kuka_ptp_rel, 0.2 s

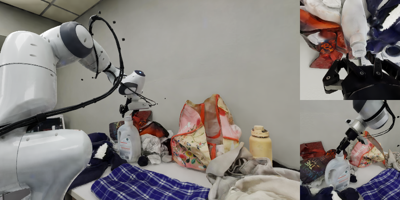R joints 63 17 -45 -104 57 132 -80, 637 341 308, 25 59 -77, -92 40 1, 70. Camera -86 -396 432, 80 60 -2, 60 -80 -5

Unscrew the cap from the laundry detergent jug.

PTP_REL {A1 -2.84, A2 -0.95, A3 2.13, A4 -2.89, A5 13.87, A6 -0.44, A7 -12.88}
GRIP(70.3)
